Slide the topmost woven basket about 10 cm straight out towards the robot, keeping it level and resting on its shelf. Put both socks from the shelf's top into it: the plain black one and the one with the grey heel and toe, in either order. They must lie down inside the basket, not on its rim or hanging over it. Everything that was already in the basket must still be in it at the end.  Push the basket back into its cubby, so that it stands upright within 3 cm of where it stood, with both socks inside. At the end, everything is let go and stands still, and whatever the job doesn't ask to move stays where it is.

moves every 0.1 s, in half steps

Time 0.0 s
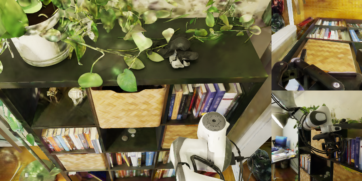C553 R578739349519597513402519498088e533630235

R490490504503494497460
R477478508503486494460
R457458515507474490460
R441438519511462485463
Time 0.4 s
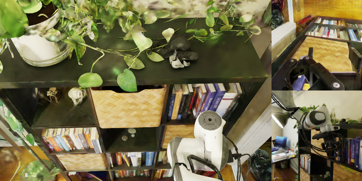C553 R575737351520597515403521492062e533631234

R430424518513456482472
R424418515515452481482
R423418514516450482491
R424418513515450481500
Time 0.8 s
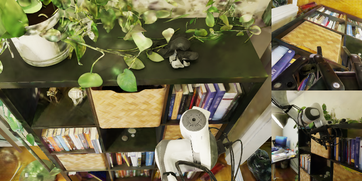C553 R563726356523594526409530472039e532632226

R426420514516450479500
R426420514516450479500
R426422514516450479500
R427422516515450481500
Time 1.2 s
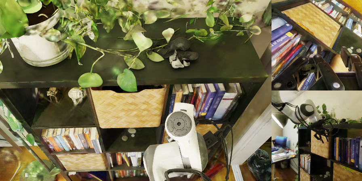C553 R551715359524589538422541453039e532634218

R427424516515448481500
R429426517516448479500
R431428520516450479500
R431432520516450479500
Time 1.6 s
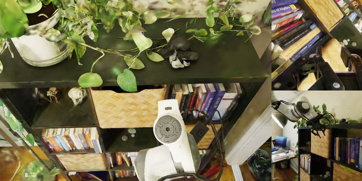C553 R539704363520584550440551439039e535636213

R433436521516450479500
R435438522516450479500
R424430530515452481500
R411424536515452481500
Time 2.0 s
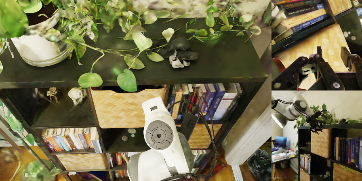C553 R528696366514579560461560430039e538637211

R409426543513456482500
R413432545512460483500
R423444547509466483500
R430454548509468483500
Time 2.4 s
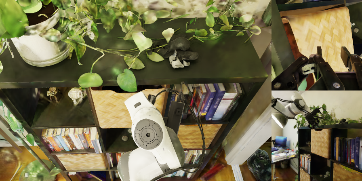C553 R514687370506575566479566428039e541636214

R439460549511472485500
R446466545509474486500
R456472541508478488500
R466474534506482492500
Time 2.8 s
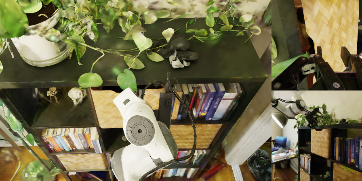C553 R506684375502572569492569428039e541635218

R473476530506486492500
R478478526505488493500
R481480523505490493500
R481480523506490495500
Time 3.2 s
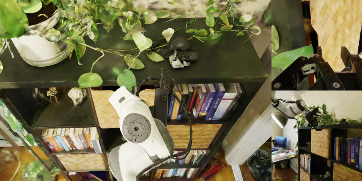C553 R502682376500571570497570429039e541634220

R484480523506490495500
R484482523504490496500
R486482521504492496500
R491484519504494496500
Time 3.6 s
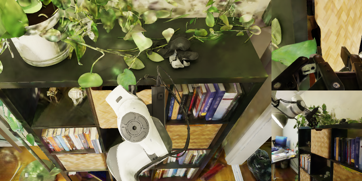C553 R500681377499570571500571430039e541634221

R495486518503494497500
R498488515
R499488514
R499488514
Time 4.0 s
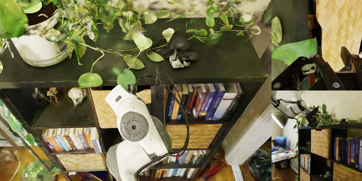C553 R500681378498570571501571430039e541634222

R499488514
R498490513
R500494508
R500498506
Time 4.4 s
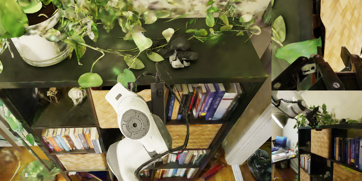C553 R500680379497570572502572430039e541633223

hold
hold
hold
hold
R502516514
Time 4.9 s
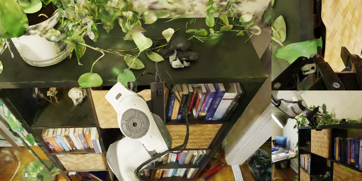C553 R500680380497570572503572431039e541633224

R506532530
R508550547
R511560556
R510550546
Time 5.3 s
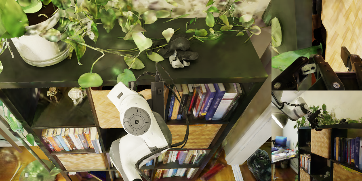C553 R500686385497570572503572430039e539632229

R510542543500504500500
R510532537
R511526536
R510526529501506501500
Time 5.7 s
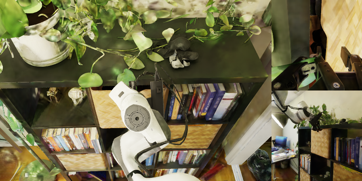C553 R501692390497570572504572430039e537631235

R509522524501506501500
R506520519501506501500
R507512513
R507510510
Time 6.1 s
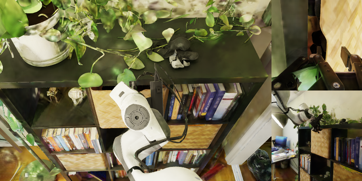C553 R501695393497570572504572430039e535630239

R507512510
R507514510
R505514512
R505510509
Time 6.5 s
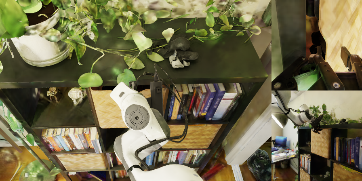C553 R501697394497570572504572430039e535630240

R505506506
R506502503
R506498503
R506498503
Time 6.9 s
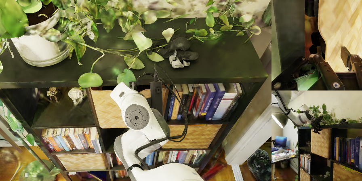C553 R501697394497570572504572430039e534630241

R504498502
hold
hold
hold
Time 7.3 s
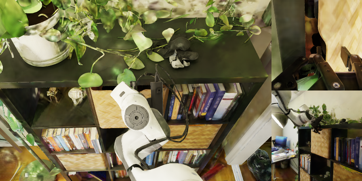C553 R501697395498569572502572431039e534630241

hold
hold
R500500500500500500461
R500500500500500500461
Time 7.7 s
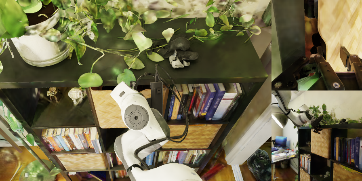C553 R501697395498569572502572431032e534630241

R500500500500500500464
R501500499500500500473
R501500499500500500473
R501500499500500500473
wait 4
R500498494492500500490
R500496489485500498490
R501494480472500499490
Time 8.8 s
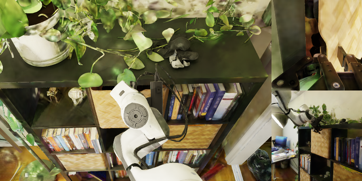C553 R501697395499571570502570429026e534630241

R501492472460498498490
R502490460453498500475
R499490455448496499477
R496488449446496501479
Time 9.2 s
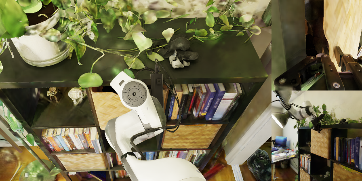C553 R503696391501584554501554416017e535630243

R495488445446496501482
R491484435450496502485
R490482425452494504486
R488484437465494503488
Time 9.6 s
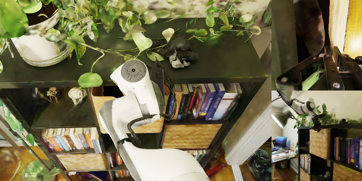C553 R504695385503594535501535406010e534630246

R488484434472494505489
R487484436480494505490
R486484432481494506490
R485484437484494506491
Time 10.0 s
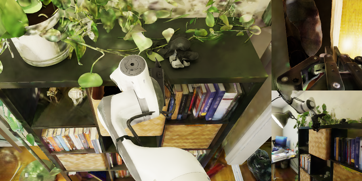C553 R504695381504596528501528404009e534630246

R486484434486494508491
R486484434487494507491
R484484433488494508491
R486484432488494508491
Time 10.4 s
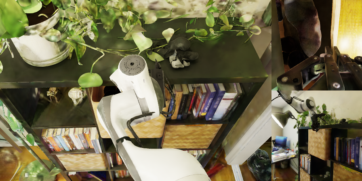C553 R504695378504596526501526403009e534630245

R486484432488494508491
R484484430488494508491
R484484433488494508491
R485484440491494508491
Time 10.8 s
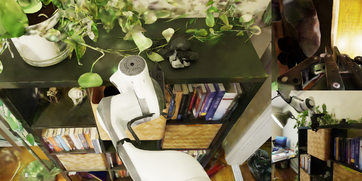C553 R504695376504597524501524403008e535630244

R484484444491494508491
R485484448494494508491
R485484448494494508492
R485484451494494508492
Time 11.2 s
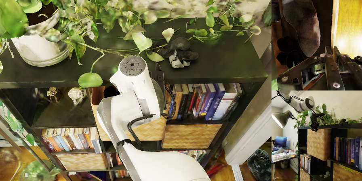C553 R504695375504597524501524403008e535630243

R485484451494494508492
R485484454494494508492
R485484454494494508492
R485484454494494508492
R485478454494494508492
R485472454494494508492
R485472454494494508492
R485472454494494508492
R485472457494494508492
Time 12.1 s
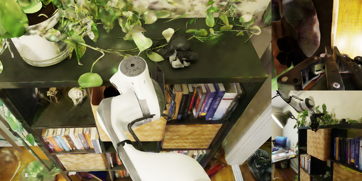C553 R504695374504597523501523403008e535630243

R485472457494494508492
R485472457494494508492
R486472464495494507492
R487472474498494507492
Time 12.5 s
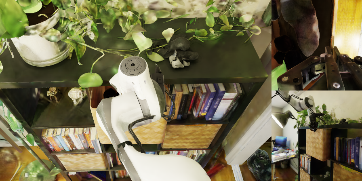C553 R503694370503598520501520402007e536630242

R491472484503496506492
R490474493504496504493
R492474500504496504493
R493478504504496504493
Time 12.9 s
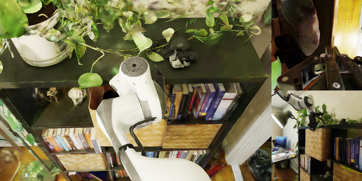C553 R503693368501598519502519402008e537630240

R495482507
R497488508
R498494510
R497496511
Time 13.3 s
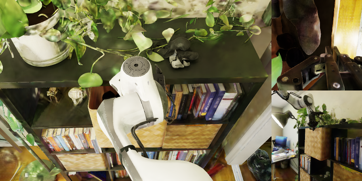C553 R503691367500598520503520402008e538631239

R497498511
R497498511
R497508511501500499540
R498518510501500499540
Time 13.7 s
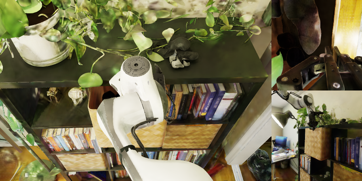C553 R502690368499598521503521402013e538631239

R498492510501500499540
R505482506497502497540
R511482500493512498540
R517484498490520498540
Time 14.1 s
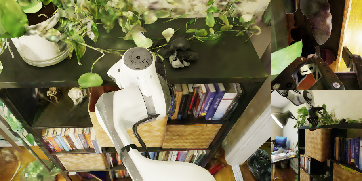C553 R501677371497596529503529404048e538631238

R518500499490534501540
R520516504491546505536
R524530508493554507527
R528538512493558507518
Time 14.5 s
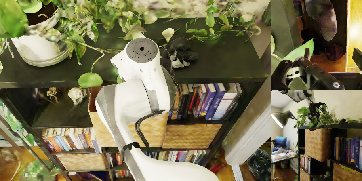C553 R502668373496594533485532407082e538631238

R528538518495560507510
R526538522497560506500
R527538527498560507500
R530538529500560506500
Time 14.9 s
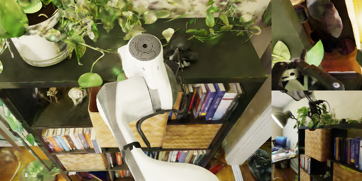C553 R504663376496592538459533415087e537631238

R531540534498562504500
R533540535498562504500
R531542539498562504500
R531544542500562506500
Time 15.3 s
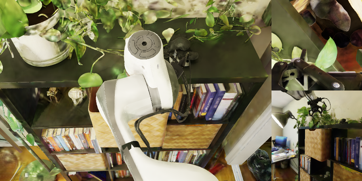C553 R506658379500590544436533431087e536630238

R529548546501562504500
R531550548498562504500
R531552551498560504500
R530552554500560506500
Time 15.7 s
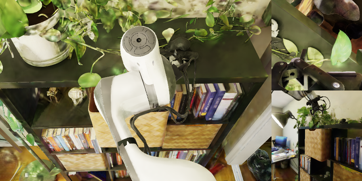C553 R508654384505588548418531452087e533630240

R533552559501560504500
R533554562504560504500
R533556568506560503500
R532558573506560503500
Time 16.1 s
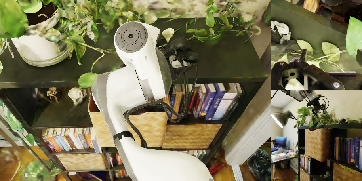C553 R511651391513584553407529476087e531630245

R532560576506560503500
R532562582507560505500
R532566585508560503500
R532568588508560503500
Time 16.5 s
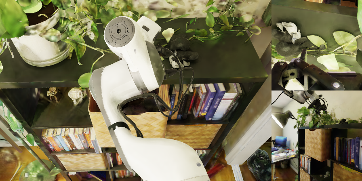C553 R513649400522580556403524504087e528631252

R532570590510558505500
R532570590508558506500
R532570590508558506500
R533570589507560505500
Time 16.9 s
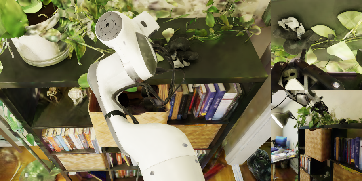C553 R514648411531576557406517530087e525632262

R535572588507560505500
R533572586507560505500
R533572586507560505500
R531572580504556504500
